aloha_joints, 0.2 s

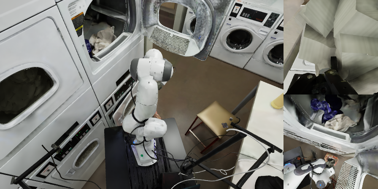R joints -20 21 -1 -130 39 160 -102, 539 -202 1152, 27 11 -96, -67 73 -11, 50. Camera -351 84 2283, 56 -11 -82, -19 -98 0
[-0.342, 0.371, -0.020, -2.274, 0.685, 2.799, -1.779, 0.56]

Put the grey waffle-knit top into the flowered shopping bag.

[-0.345, 0.359, -0.020, -2.290, 0.684, 2.807, -1.792, 0.12]
